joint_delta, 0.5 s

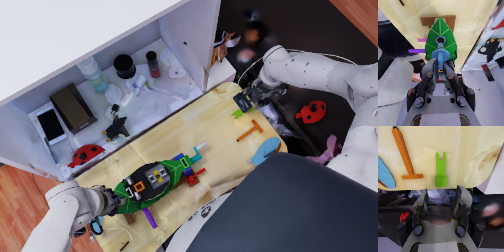R joints -30 -25 -12 -70 -73 -50 3, 361 -414 40, 0 23 -97, 100 -5 -1, 61. L joints 50 -34 -21 -112 -138 41 57, 314 180 178, -1 -25 -97, 100 -5 0, 8. Camera 131 39 1150, 25 -17 -95, -57 -82 0

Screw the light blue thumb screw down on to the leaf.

R500500500500500500500501 L510487509518526498487492
